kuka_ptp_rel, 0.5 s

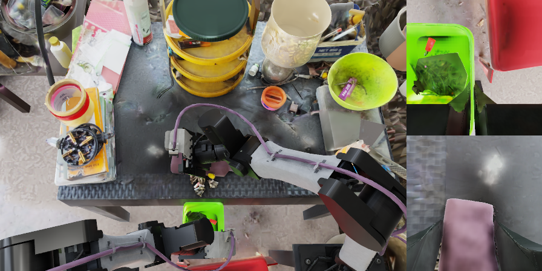R joints 49 114 63 7 -30 -29, 260 93 32, 3 81 -59, 100 -1 4, 62. L joints -76 93 20 15 10 10, 41 47 -57, -4 -55 -83, -100 0 5, 1. Camera 39 47 815, 35 -1 -94, -1 -100 1

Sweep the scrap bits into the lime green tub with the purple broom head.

R: PTP_REL {A1 2.50, A2 -2.70, A3 -3.68, A4 2.14, A5 1.73, A6 1.94}
R: GRIP(23.3)
L: GRIP(0.0)
